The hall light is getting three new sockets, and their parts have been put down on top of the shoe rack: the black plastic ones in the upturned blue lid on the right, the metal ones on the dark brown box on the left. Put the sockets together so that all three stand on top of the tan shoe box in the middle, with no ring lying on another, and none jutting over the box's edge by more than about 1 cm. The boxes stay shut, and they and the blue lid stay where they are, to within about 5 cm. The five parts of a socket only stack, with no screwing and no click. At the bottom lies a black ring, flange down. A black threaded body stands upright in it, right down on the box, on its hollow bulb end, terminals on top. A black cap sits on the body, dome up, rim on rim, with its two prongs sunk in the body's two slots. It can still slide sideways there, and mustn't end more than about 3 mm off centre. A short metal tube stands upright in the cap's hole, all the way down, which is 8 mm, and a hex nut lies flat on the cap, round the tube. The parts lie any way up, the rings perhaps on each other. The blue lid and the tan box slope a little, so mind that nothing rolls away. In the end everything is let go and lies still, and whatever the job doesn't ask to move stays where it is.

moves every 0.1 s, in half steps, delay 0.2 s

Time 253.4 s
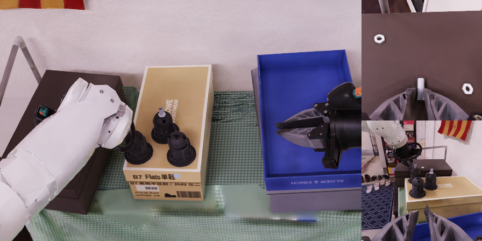C551 R513682392410534527529500596015e597646301 L415707410454581536544486589007e411639317

L500504498498500500494
L500504498498500500494
L500498498
L500492498
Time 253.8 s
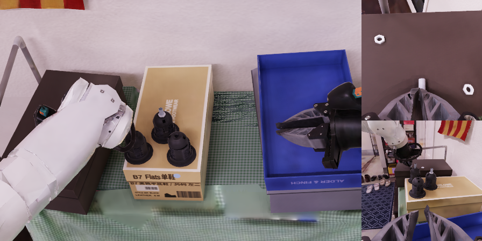C551 R513682392410534527529500596015e597646301 L415707410454581536544486589007e411639317

L500484498
L500476500e496502496
L500470504e494502497
L500474502
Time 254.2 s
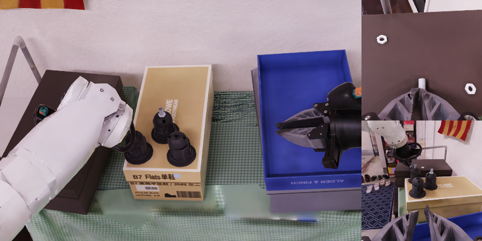C551 R513682392410534527529500596015e597646301 L415705409453581535544488589007e411638317

L498484502
L498488502
L498488504
L498488504
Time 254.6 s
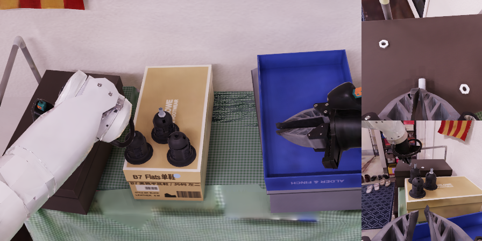C551 R513682392410534527529500596015e597646301 L415703409453582534544488589007e411639317

L498490502
L500490502
L498494502
L500496502
hold
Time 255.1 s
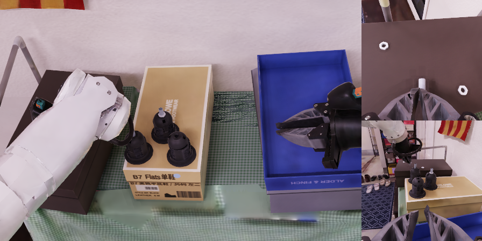C551 R513682392410534527529500596015e597646301 L415702409453581535544487589007e410638317

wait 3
L504490500498510504494
L510482499495520507494
L514474497493528509494
L514470497491532513494
L516470498491534515494
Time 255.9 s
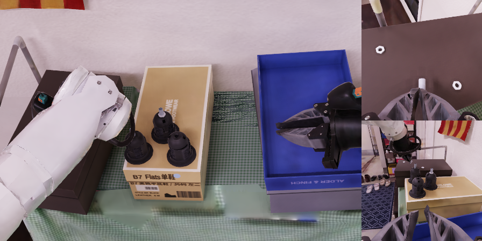C551 R513682392410534527529500596015e597646301 L417699409455581538556492583007e410637316

L518474498491534515494
L518480496491534515494
L518484498494532517494
L518488498494532517494e501472490
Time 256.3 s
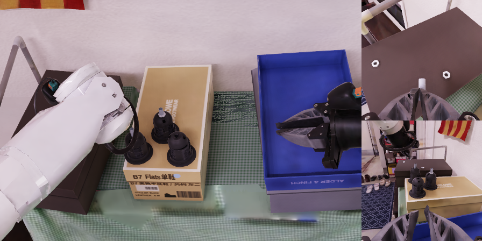C551 R513682392410534527529500596015e597646301 L421693409456578544575505566007e408633314

L520490496492534517494e503468490
L520482496492534519494
L522484498492534517494
L522488498492534517494
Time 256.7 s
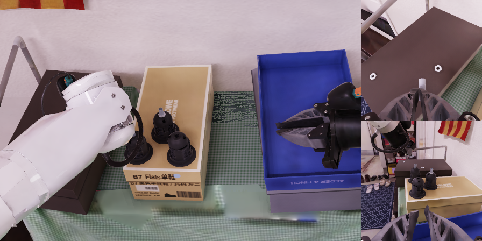C551 R513682392410534527529500596015e597646301 L424690408458575551587519545007e408629312

L518490496492532517494
L518492496492532519494
L518492496494532521494e501480492
L520494496494530521494e503480492
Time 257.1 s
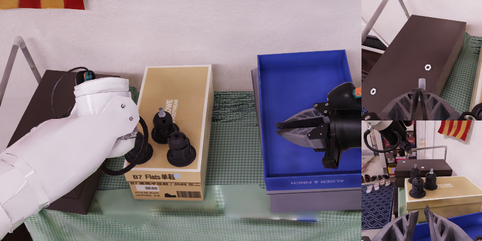C551 R513682392410534527529500596015e597646301 L428687408461573556592533521007e407626310

L520492496494530523494
L522494496494530523494
L520498496494530525494
L522498496494530525494
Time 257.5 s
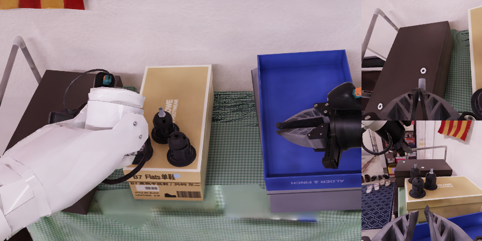C551 R513682392410534527529500596015e597646301 L432685408462569562588548500007e408624309

L521500494492530523494
L522498496492530523494
L520498496494530523494e513468491
L519498494494530523494e517460488
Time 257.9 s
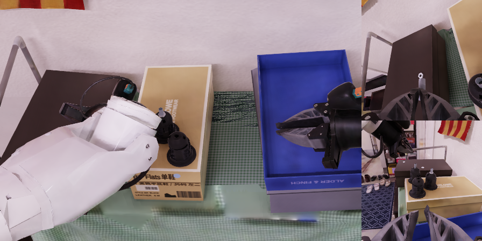C551 R513682392410534527529500596015e597646301 L436684408465565568575563479007e408622308

L518490496495530527494
L520492496494530525494
L519498494494528525494e521464488
L517498494494528525494e533452489
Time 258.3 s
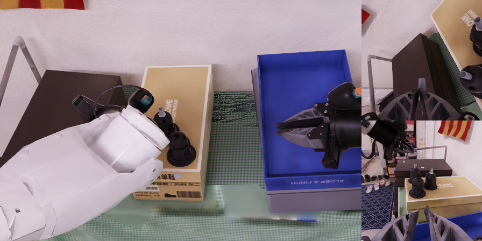C551 R513682392410534527529500596015e597646301 L440683407470561573556574462007e410616306

L520492496497528528494
L518494496497526530494
L519500494497524530494e550456495
L517500494497524530494e561450492
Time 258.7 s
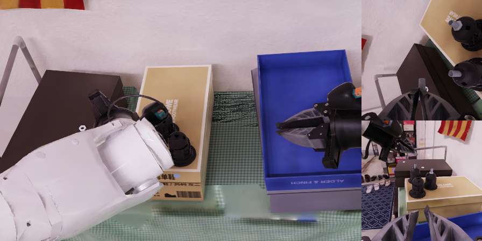C551 R513682392410534527529500596015e597646301 L444682407473557577532581451007e416609304

L518494496499524534494
L518496496499524532494
L519502494497524530494
L517500494497524530494e561466490
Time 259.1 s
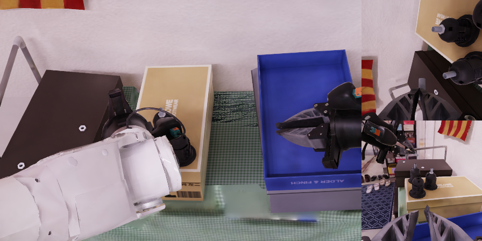C551 R513682392410534527529500596015e597646301 L448681406475552582504585447007e425602303

L517500494497524532494e567466489
L516496494499524534494
L517500494499524532494
L516502494497524530494
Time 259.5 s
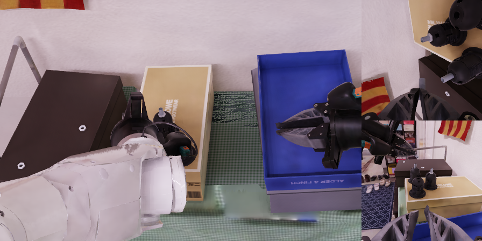C551 R513682392410534527529500596015e597646301 L452680406479547586476582449007e435597301

L516500494497522530494
L514500495499520532494
L517504494499522534494
L516506494499520534494
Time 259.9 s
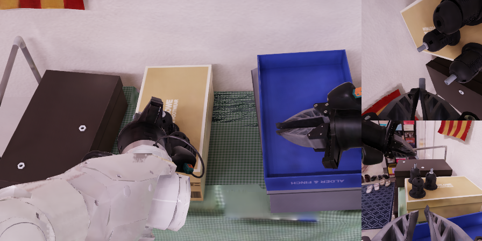C551 R513682392410534527529500596015e597646301 L456680405484543589450574455007e443594300

L514506495501518534494
L516508494504518536494
L516510494502518536494
L516514494501518534494
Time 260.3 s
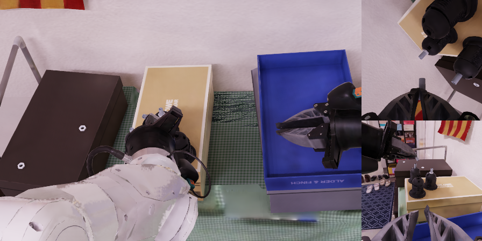C551 R513682392410534527529500596015e597646301 L460679405487537592427559466007e453593300

L514510495501518534494
L516514494502518536494e564512497
L516512496504518536494e564514499
L517518494502518538494
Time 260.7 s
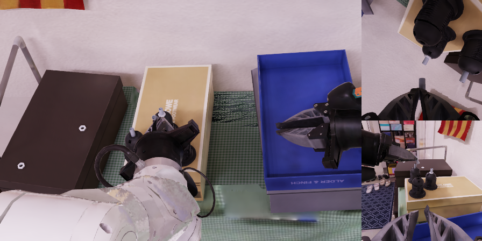C551 R513682392410534527529500596015e597646301 L464680404491533594411540478007e463595300

L514520495504516536494
L512522495503512532494
L510524495502510524494
L508520495502508520494e511516513
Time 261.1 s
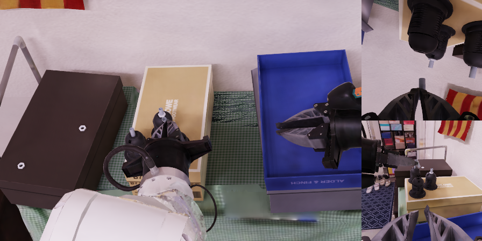C551 R513682392410534527529500596015e597646301 L467683404495528596402518490007e473598300

L504518496500506516494e503512512
L504518498499504514494
L504516498502506516494
L506516497502506516494
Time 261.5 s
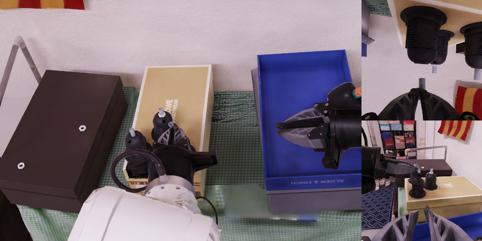C551 R513682392410534527529500596015e597646301 L469686403497526597400505496007e477601302

L502512498501502510494
L498506498e493502507
L496502500e487498507
L496504500
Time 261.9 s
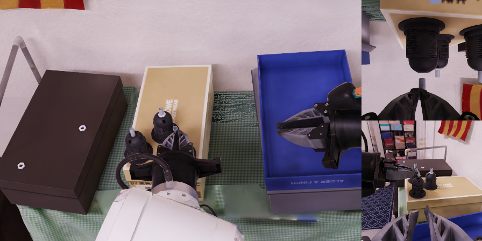C551 R513682392410534527529500596015e597646301 L470687403498524597400497499007e480604303

hold
L498502498
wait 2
L500504500
L500506500
L500510498
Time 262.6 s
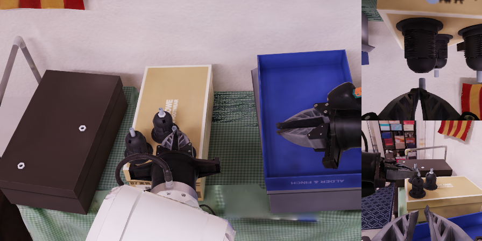C551 R513682392410534527529500596015e597646301 L470688403498524597400498498007e479603303

L500508498
L502508498e485500510
L500506500e481498510
L498506500
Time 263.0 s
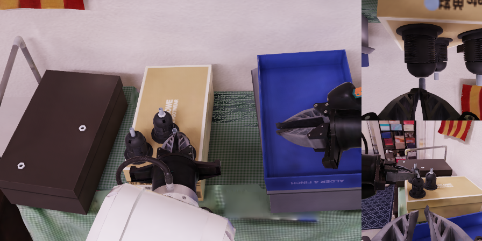C551 R513682392410534527529500596015e597646301 L470689403498524597400497498007e478604304

L500504500
L500504498
hold
L500504498
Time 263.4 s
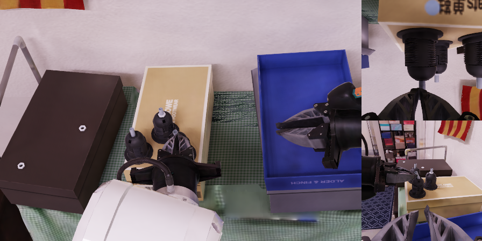C551 R513682392410534527529500596015e597646301 L470690403498524597400498498007e477604305

L500504498
L500504498496500500494
L500502498494500499494e486490497
L500502498490500499494e483484494
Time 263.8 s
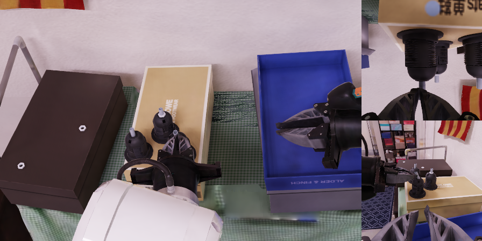C551 R513682392410534527529500596015e597646301 L470690403498525597400498498007e476604305

L500502498488500499494
L500502500486500499494
L500502500486500499494
L500502500486500499494
